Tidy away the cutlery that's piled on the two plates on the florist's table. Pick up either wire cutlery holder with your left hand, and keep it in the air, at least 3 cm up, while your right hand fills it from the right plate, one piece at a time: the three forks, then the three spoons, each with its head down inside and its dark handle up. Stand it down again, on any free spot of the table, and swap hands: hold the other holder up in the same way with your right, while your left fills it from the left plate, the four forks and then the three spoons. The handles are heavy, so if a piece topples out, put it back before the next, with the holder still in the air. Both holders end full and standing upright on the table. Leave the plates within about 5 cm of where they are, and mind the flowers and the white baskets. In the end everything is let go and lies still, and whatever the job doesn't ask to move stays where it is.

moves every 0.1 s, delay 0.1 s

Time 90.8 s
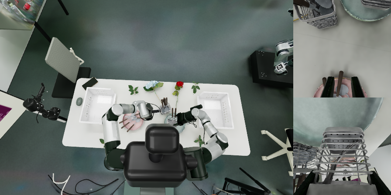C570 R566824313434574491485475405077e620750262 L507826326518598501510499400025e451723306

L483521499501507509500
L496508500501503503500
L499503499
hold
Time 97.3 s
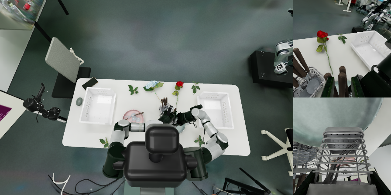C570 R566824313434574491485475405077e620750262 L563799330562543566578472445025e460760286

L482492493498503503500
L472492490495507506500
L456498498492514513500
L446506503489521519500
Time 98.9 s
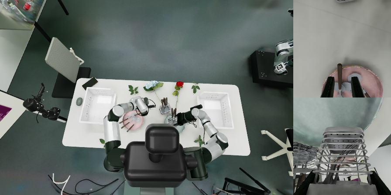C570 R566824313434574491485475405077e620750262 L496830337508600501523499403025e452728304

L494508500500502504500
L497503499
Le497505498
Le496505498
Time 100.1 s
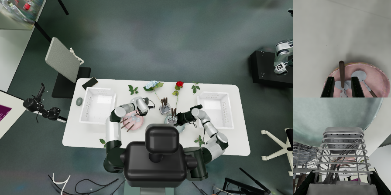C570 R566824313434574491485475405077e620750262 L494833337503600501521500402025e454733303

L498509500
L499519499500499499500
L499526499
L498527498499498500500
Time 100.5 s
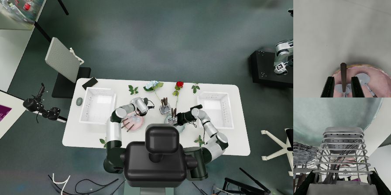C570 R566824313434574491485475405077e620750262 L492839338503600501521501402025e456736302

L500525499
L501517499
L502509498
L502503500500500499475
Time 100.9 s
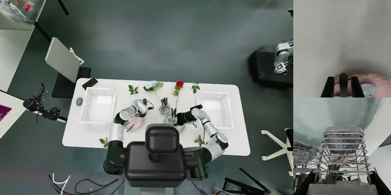C570 R566824313434574491485475405077e620750262 L491847338503600501523500403025e460743299

L502502499500500499475
L504495499500500500487
L505490499500500500488
L512474501501500497488
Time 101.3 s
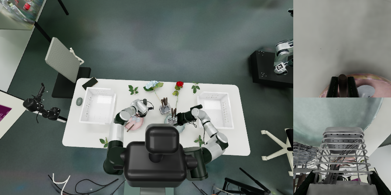C570 R566824313434574491485475405077e620750262 L492846337503600500524500403013e459742299

L516462502502500494490
L527449503504500487490e466471509
L535442502505498481490e460473504
L543437502506495475490
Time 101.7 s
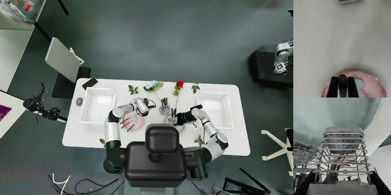C570 R566824313434574491485475405077e620750262 L498833338512599503525500403013e451734302

L545437501507494472490
L547439500508490473490
L548441500508486475490
L547449498508485480490
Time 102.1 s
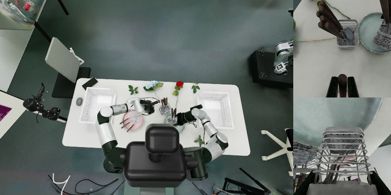C570 R566824313434574491485475405077e620750262 L519805339550584519540497408013e437726302

L532467498506489488490
L537465497506486486490
L550457499508474484490
L561453496509468484490e555555492
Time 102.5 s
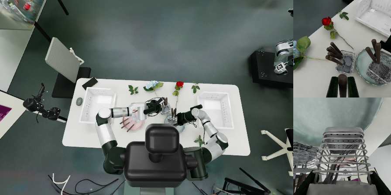C570 R566824313434574491485475405077e620750262 L534789341558569543562497422013e440731300

L561461494507464488490e583548490
L558469494505461490490
L548484494504469494490
L537495495502477497490
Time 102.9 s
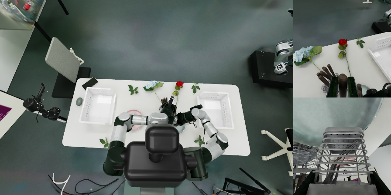C570 R566824313434574491485475405077e620750262 L556774341535555576593491464013e469746296

L518504499501486499490
L511506498500495500490e518489499
L502505500e506489504
L502499500
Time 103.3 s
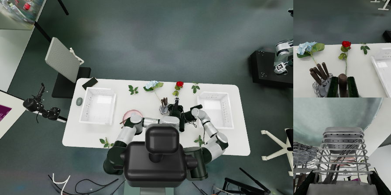C570 R566824313434574491485475405077e620750262 L563776340521554581598490482013e486745291

hold
hold
L500502499
L500506498
L498514495
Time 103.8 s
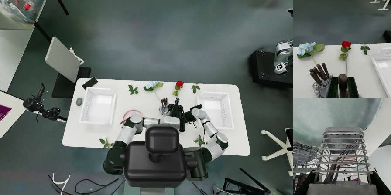C570 R566824313434574491485475405077e620750262 L563776340521554582598490481013e486744292

L496521492e497502500
L495528489e496504499
L495530489
L494533488
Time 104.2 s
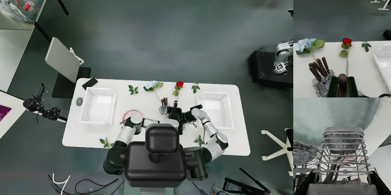C570 R566824313434574491485475405077e620750262 L561785337521553582598490482013e485746291

L494532488
L497525489
L498519491
L499511494e501500500
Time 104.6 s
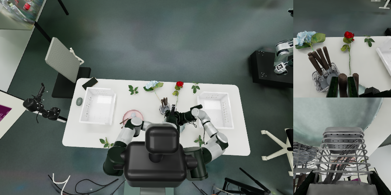C570 R566824313434574491485475405077e620750262 L559796333521553582598490482013e484751288

L500506496e502497502
L501501500501501500514
L501501500500500500514
L501500500500500500511
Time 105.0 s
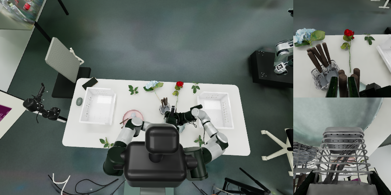C570 R566824313434574491485475405077e620750262 L559799332521554582598490481019e484751288

hold
hold
hold
hold
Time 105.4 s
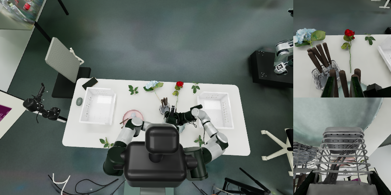C570 R566824313434574491485475405077e620750262 L559799332521554582598490482025e484751288

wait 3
L499496496
L498493493
L487489488498495500500
L476487485496490500500
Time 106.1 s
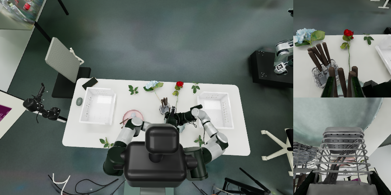C570 R566824313434574491485475405077e620750262 L558796329520554582598490483025e483751288

L459494484491481500500
L444502486487473500500
L434510490484466499500
L429514492483463497500
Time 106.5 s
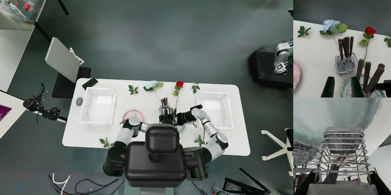C570 R566824313434574491485475405077e620750262 L540796323496566575598489515025e479751290

L418510500486459498500e477448538
L414513500486457496500e459473524
L422517499488461493500
L429523494488463489500
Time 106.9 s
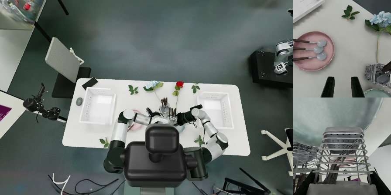C570 R566824313434574491485475405077e620750262 L509802321466582547573492567025e468738300

L428527492489462487500
L429528492490462486500e429498489
L429530492492463485500e428493482
L429529495495464487500
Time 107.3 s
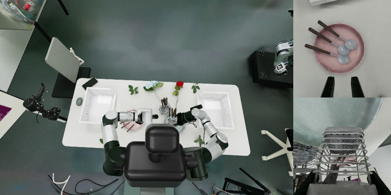C570 R566824313434574491485475405077e620750262 L482813318468594514526494596025e440740297

L430533491497463486500
L431535492499463485500
L436532492500467487500
L442529493501470490500
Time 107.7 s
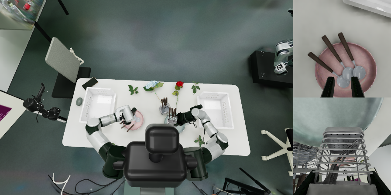C570 R566824313434574491485475405077e620750262 L459824316485599500480497598025e417739285

L460521494501479494500
L473513495500487496500
L489506498500494498500
L493502499
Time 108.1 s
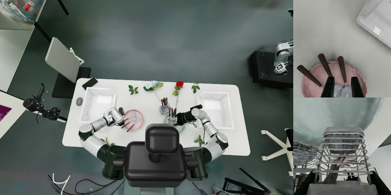C570 R566824313434574491485475405077e620750262 L442833315498600498450500587025e407737274

hold
hold
hold
L500505498500498500500
L502509498500495500500
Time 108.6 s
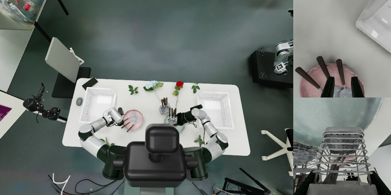C570 R566824313434574491485475405077e620750262 L441834315497600499448500586025e407738274

L503518497500493500500
L504525496500492500500
L503526495499494500500
L501524497499497500500
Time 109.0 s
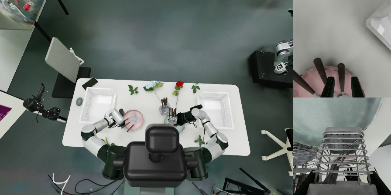C570 R566824313434574491485475405077e620750262 L442841314497600499440499580025e410742274

L499517498
L499510498
L499505499500500500475
L499503499500500500475
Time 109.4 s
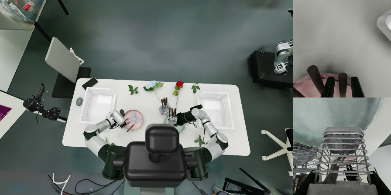C570 R566824313434574491485475405077e620750262 L443847314497600498439500579019e412746274

L498496497500500500487
L497491496500500500488
L499478495500504501488
L503467496500508502490
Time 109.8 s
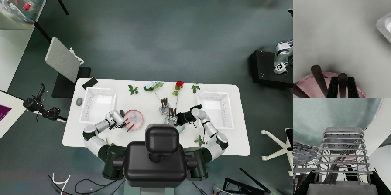C570 R566824313434574491485475405077e620750262 L442844312497600498440500580013e411744274

L518457502500520503490
L531453506500529505490
L547453511501537506490
L554455514501542507490e529500532
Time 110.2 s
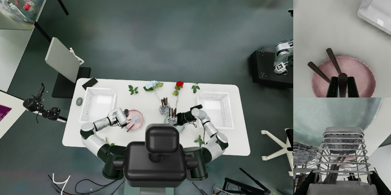C570 R566824313434574491485475405077e620750262 L451827312490600499468498595013e411738279

L561457516502543508490e538501535
L562457516503542508490
L563459515505542508490
L562460516507540508490
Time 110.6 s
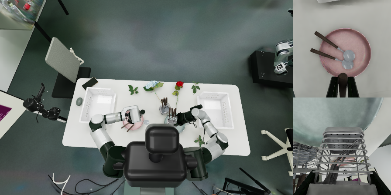C570 R566824313434574491485475405077e620750262 L475810318481597511530495595013e426736292

L563463515508539508490
L564464516510539508490
L565466516512537507490e553468521
L565467516513536506490e550465515
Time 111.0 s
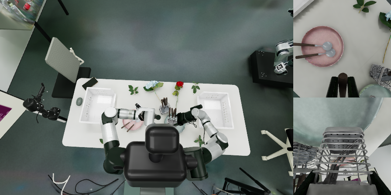C570 R566824313434574491485475405077e620750262 L501795324482593534577492563013e448730303

L565469517514535505490
L567472517515533503490
L568475516516531501490
L568477515517529499490
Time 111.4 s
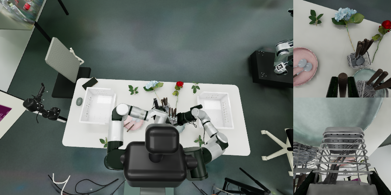C570 R566824313434574491485475405077e620750262 L529783330501582557598488515013e466720306

L567482515517527498490
L566486515517525497490
L552495512513519497490
L539503509510514497490
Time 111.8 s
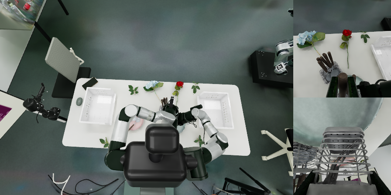C570 R566824313434574491485475405077e620750262 L556776336529566569595486474013e477717305

L520508506506508498490e507513496
L507511502502503500490e502513497
L501508501
L501503500
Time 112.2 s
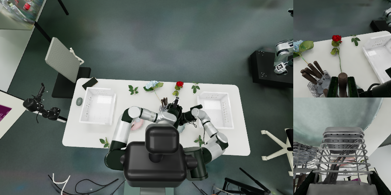C570 R566824313434574491485475405077e620750262 L564778338538560571592486463013e481721303

hold
hold
L499504498
L499508497
L497519492
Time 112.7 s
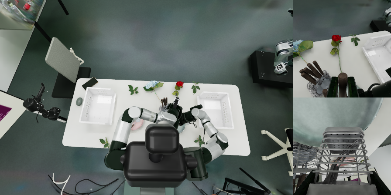C570 R566824313434574491485475405077e620750262 L565779338538560571592486463013e481722303

L495526488
L494534485
L494536483
L494532486
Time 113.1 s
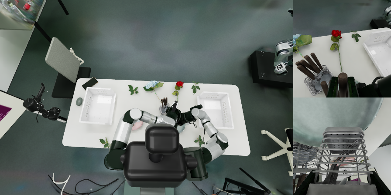C570 R566824313434574491485475405077e620750262 L563788334538560571592485463013e481727301

L495526489e498523492
L497516494e497517494
L498510496
L499503500500500500514
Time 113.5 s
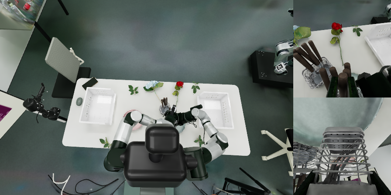C570 R566824313434574491485475405077e620750262 L562799329538560570592486463013e481736299

L499502500500500500514
L499501500500500500511
hold
hold
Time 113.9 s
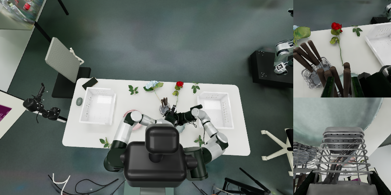C570 R566824313434574491485475405077e620750262 L562799329538560570592486463025e481736299

hold
L498497498
L496494495
L489489490499496501500
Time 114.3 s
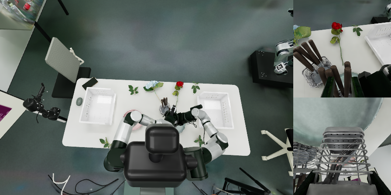C570 R566824313434574491485475405077e620750262 L561799328538560570592486463025e480736299

L482485487498492501500
L469488485494484501500
L457493485491476502500
L447502485489468502500e491517495
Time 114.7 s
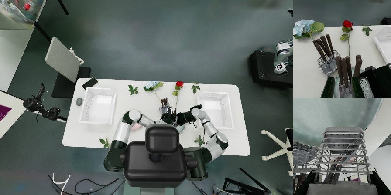C570 R566824313434574491485475405077e620750262 L550794323523565572597487482025e478736299

L441508486487463501500e489520494
L439515486485461499500
L438515488486461497500
L438518487486461495500
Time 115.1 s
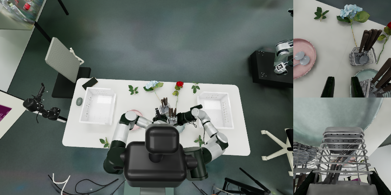C570 R566824313434574491485475405077e620750262 L525799317485579560592489537025e472742298

L438516491489462495500
L438519489490461493500e453502502
L437522488490461491500e444504496
L438524488491461489500
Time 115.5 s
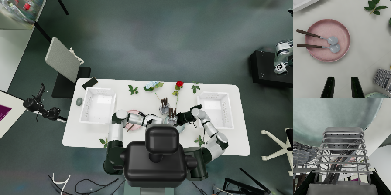C570 R566824313434574491485475405077e620750262 L499807312467589531555491583025e456741299

L438526487493460488500
L439528487495461487500
L439529487496461487500e434493469
L439531487498461488500e438490463
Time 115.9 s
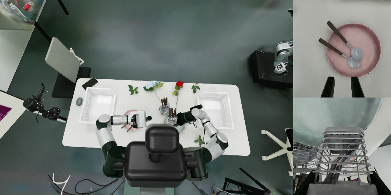C570 R566824313434574491485475405077e620750262 L475818308476597505499495600025e430743290

L439531489501462488500
L446529488502466490500
L451525490502470492500
L469517493501480494500
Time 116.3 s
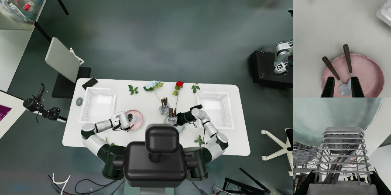C570 R566824313434574491485475405077e620750262 L453830304493600498449498586025e409739275

L478511495500488497500
L492505499501495498500
L496501500
hold
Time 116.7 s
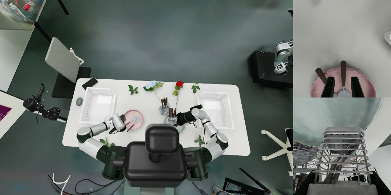C570 R566824313434574491485475405077e620750262 L445834302497600498436500577025e404738269

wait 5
L500504500
L500508500
L500519499
L500527499
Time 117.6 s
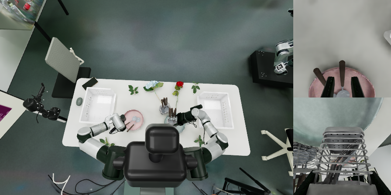C570 R566824313434574491485475405077e620750262 L445836303498600499436499577025e405739269

L501528498
L501525498
L501517498
L500509497
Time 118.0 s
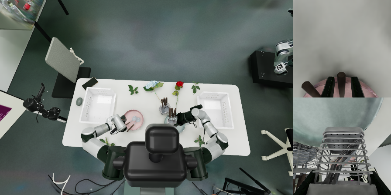C570 R566824313434574491485475405077e620750262 L445846303498600499436499577025e408745269

L500504498499499500475
L500503498499500500475
L500496498500500500487
L498491496500500500488
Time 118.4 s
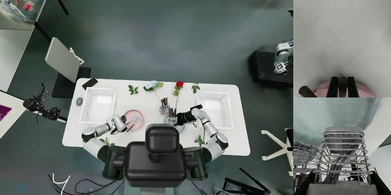C570 R566824313434574491485475405077e620750262 L445847303498600498436500577013e409745269

L499478496499504501488
L502467497499508502490
L518459505500520503490
L530455509500529504490e506492517
